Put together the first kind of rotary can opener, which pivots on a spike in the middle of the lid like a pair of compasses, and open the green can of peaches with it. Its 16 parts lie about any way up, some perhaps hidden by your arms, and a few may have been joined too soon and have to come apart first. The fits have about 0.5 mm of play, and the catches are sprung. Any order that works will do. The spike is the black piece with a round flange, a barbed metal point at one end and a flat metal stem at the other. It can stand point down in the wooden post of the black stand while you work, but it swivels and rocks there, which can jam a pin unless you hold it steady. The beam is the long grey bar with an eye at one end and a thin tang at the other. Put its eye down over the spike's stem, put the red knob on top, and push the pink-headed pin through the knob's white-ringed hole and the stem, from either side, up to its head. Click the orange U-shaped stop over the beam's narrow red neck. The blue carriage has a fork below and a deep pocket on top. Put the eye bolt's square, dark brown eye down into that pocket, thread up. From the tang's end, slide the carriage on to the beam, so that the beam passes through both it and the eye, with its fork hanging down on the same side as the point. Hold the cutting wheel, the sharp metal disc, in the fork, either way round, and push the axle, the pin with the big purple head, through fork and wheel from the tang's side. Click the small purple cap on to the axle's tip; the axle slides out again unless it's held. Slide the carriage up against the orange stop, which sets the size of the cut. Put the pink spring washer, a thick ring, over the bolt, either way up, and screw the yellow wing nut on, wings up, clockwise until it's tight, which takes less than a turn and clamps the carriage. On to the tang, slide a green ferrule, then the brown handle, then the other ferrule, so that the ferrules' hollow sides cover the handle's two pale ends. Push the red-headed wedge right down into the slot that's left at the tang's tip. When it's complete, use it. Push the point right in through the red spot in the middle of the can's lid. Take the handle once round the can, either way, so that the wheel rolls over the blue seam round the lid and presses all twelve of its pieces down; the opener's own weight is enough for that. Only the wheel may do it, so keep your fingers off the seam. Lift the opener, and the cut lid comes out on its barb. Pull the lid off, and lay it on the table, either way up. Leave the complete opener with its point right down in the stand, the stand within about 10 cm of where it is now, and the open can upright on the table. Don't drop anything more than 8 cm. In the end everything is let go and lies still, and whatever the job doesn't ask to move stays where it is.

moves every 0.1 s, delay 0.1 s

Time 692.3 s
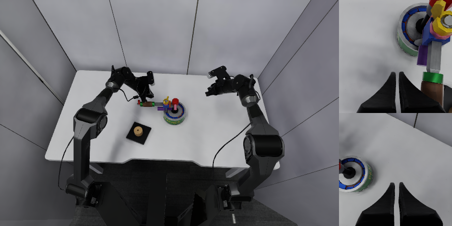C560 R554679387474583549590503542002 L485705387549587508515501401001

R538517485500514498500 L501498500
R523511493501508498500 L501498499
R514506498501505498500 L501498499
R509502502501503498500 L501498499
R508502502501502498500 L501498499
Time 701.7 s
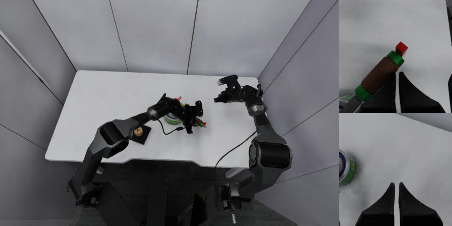C560 R566684383484584551596501528002 L541704345556583502501502400001

L500502501
L500502501
L500502501
L500502501
L500502501
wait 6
L495497495
L491496489
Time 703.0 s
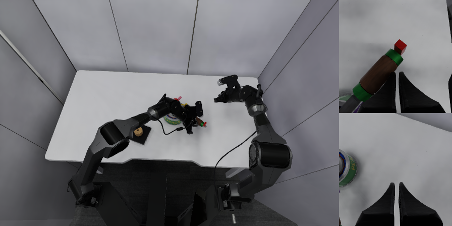C560 R566684383484584551596501528002 L541705345556583502501501400001

L481494484503495501500
L476488483506490501500
R490495494501496500537 L471485481508485500500
R480491489501492500537 L467485481510483499500
R458495482502485501523 L463485483511483496540
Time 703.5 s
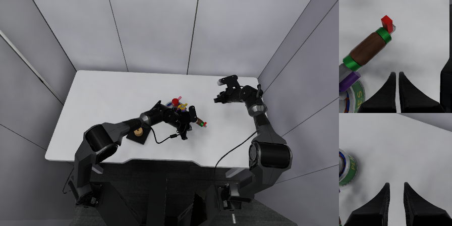C560 R565684382483584551596501529024 L531704339552585511513505401001

R440501476502479501505 L461485484511484493540
R428513472501475502500 L459485486511485489540
R427519472502475502500 L458484487510485486540
R433524476502478501500 L456484489509486482540
R440526479502480500500 L454484491507487478537
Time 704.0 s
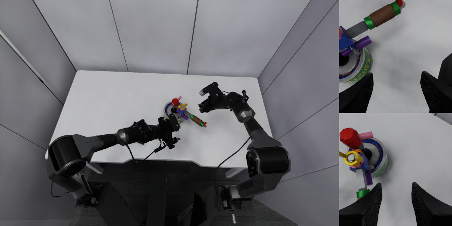C560 R544687373470584546585502553038 L516700334553578532534515407063

R453526486502485500500 L456485495505488477521
R464527491501489500500 L457486499502488476508
R479517496500494500500 L466487501501491480500
R489508498 L474489500500493483500
R494502499 L486492499500496489500
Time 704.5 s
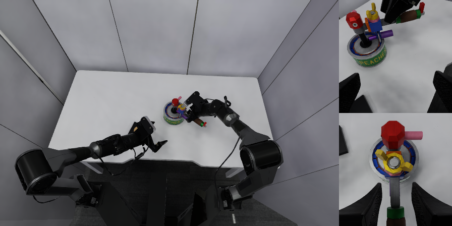C560 R526697366462583540572500569038 L498695334565559548555506417099

R496500500 L494494499500498493500
R497500500 L498495499501500496500
R497500499 L499495498
R497500499 L499496498
R497500500 L499497498
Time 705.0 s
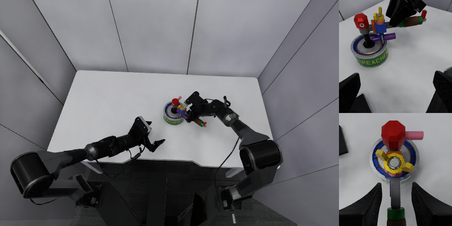C560 R525698367462583540572500569038 L496694334568555549558502418099

R496500500 L499497498
R496500499 L499497498
R497500499 L499497499
R497500499 L499497499
R497500499 L499497499
R497500499 L499497499
R497500499 L499497499
R497500500 L499497499
R497500500 L499497499
R498500500 L499497499
L499497499
L499498499
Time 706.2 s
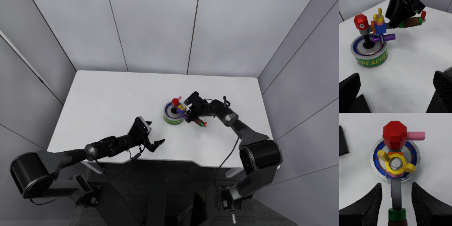C560 R525698366461583540572500570038 L496693333568555549558502418099

L499498499
L499498499
L499498499
L499498499
L499498499
L499499499
hold
R496504503
R493507505
R494507505
R495507506
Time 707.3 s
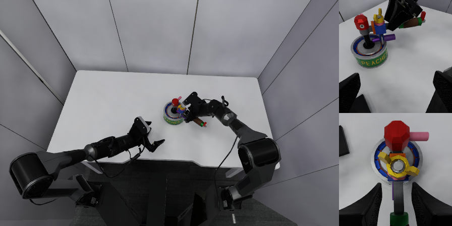C560 R523699367461583539572501570038 L496693333568554549558501418099

R496506506
R496507506
R497504505
R497504505
R497504505
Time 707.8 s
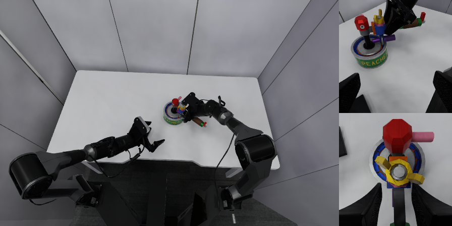C560 R522702368461583539572501570038 L496693333569554549558501418099

R497505505
R497505504
R499503503
R500500503
R500499502
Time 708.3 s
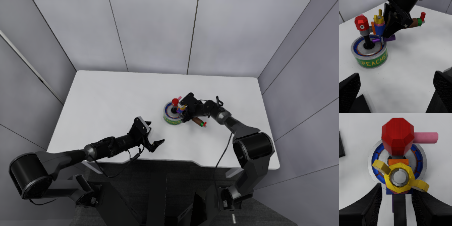C560 R520704369461583539572501570038 L496693333569554549558501418099

R501499502
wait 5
R501500501501500500461
R500500501500499501461
R500500500500499501472
R499500499500500501472
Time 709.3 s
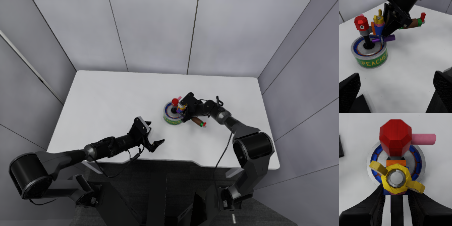C560 R520704370461583540571500570028 L496693333569554549558501418099

R499500499499500500472
hold
hold
hold
hold
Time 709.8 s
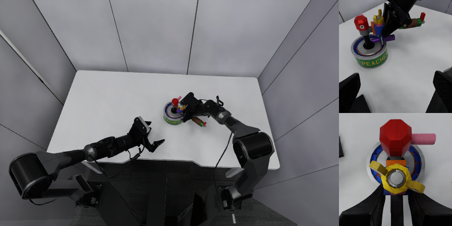C560 R520704370461583540571500570028 L496693333569554549558501418099

R500497500
R499494501
R499492502
R499489503
R499487504
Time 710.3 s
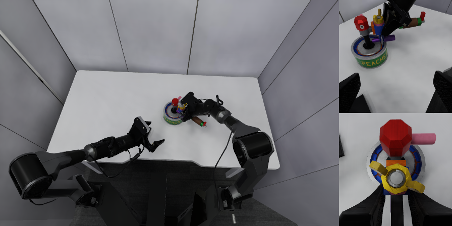C560 R521704370461584538571501570028 L496693333569554549558501418099

R499485505
R499482505
R498479505503500502490
R498475505504500502490
R498471506504501502490
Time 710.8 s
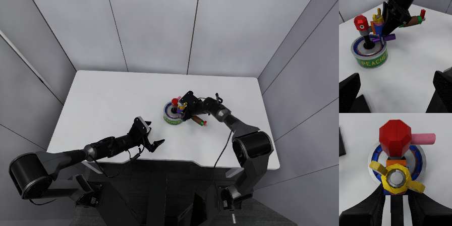C560 R520704370462585535570502571028 L496693333569554549558501418099

R498467506504501503490
R498464505505501503490
R498462505506501503490
R498459507506501503490
R498456508507502503490
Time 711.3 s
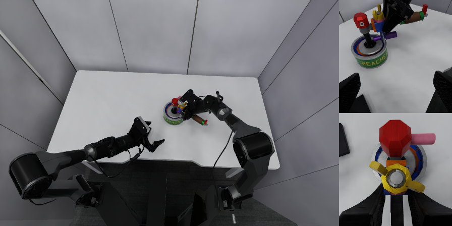C560 R521701369462587532570504571028 L496693333569554549558501418099

R498454508508502504490
R498454507508502504490
R498453506508501504490
R498459507508501504490
R497465507508502504490
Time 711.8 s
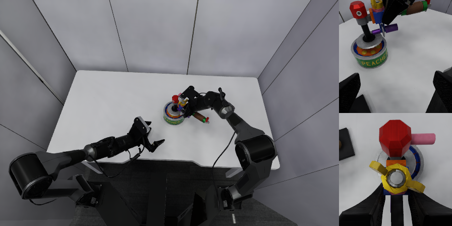C560 R521693368463587532570504571028 L496693333569554549558501418099

R497470508508502504490
R498472509508502504490
R498472509508502504490
R497472509509501504490
R497472509509501504490
R497472509509501504490
R497472509509502504490
R497472509509502504490
R497472509508502504490
R497472509508502504490
R497473509509502504490
R497472509509501504490
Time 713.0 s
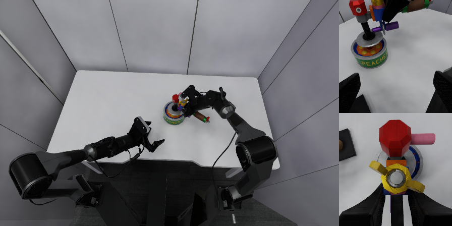C560 R521692368463587532570504571028 L496693333569554549558501418099

R497472510509501504490
R495458510510499505490 L502499500501503501500
R492443509512497505490 L504499500501507501500
R492441509512497505490 L504498500501507501500
R494437501512494506490 L507497500501509500500
R495436493511491506490 L508497501501509500500
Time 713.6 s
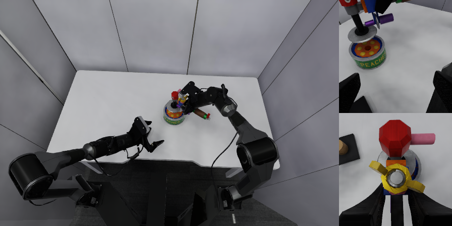C560 R520685369461586533567503574028 L495693333571554546552504415099

R496440489510490506490 L508498501500509500500
R497452479507488507490 L508500501500509501500
R499465470503487507490 L508501501500509501500
R499474468502487507490 L507501501500509501500
R499487465500487507490 L505501502500505500500
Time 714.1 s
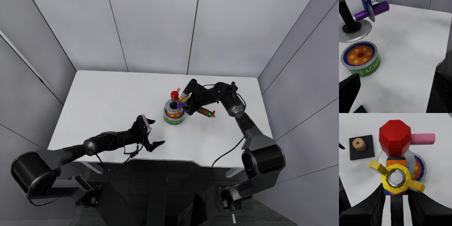C560 R520674360453585526554504584028 L498692332576553537540506409099

R498495464500488507490 L503502502
R498498467500490507490 L502502503
R497498471501491507490 L502502503
R496496476503493507490 L502502503
R496495481504495507490 L502502503
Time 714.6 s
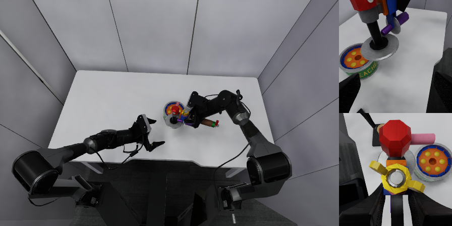C560 R521679345448585512540512591028 L498691331577553535537507407099

R495493485505496507490 L502502504
R495491490505498507490 L502502503
R495490494505499507490 L501501503
R495488497505500506490 L501501503
R495488498507499505490 L501501503
